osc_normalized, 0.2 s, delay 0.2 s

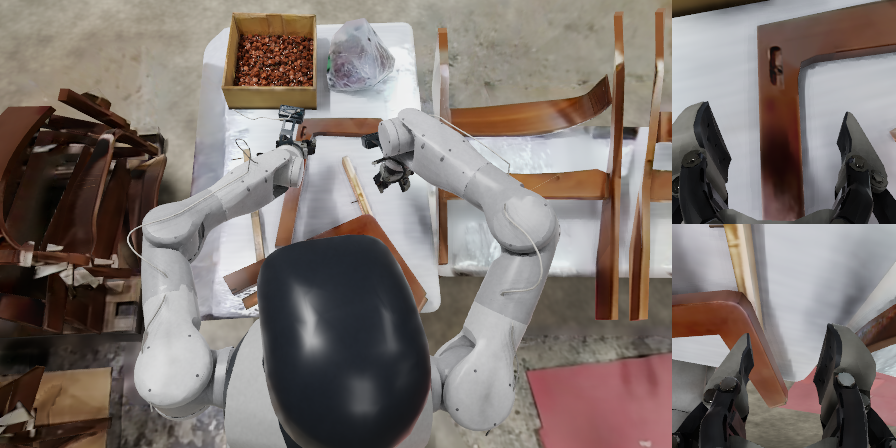R 492 -151 157, 0 0 -100, 35 -94 0, 49. L 677 104 92, 78 -11 -61, -14 -99 0, 86. Camera -15 -1 1140, 37 -1 -93, 2 -100 2

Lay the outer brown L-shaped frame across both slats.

[0.000, 0.000, 0.000, 0.000, 0.000, 0.000, 0.21, 0.005, 0.002, -0.003, 0.000, 0.000, 0.000, -0.37]
